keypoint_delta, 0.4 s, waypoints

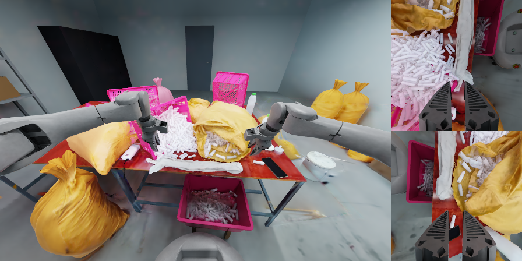R 333 496 532, 0 93 37, -1 -37 93, 42. L -232 482 546, 0 97 26, 0 26 -97, 42. Base. Camera 659, 0 55 83, 100 0 0

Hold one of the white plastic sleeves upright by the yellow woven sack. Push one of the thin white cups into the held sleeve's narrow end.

R500500500500502496500499504 L500500500500499504500501496 B515503502
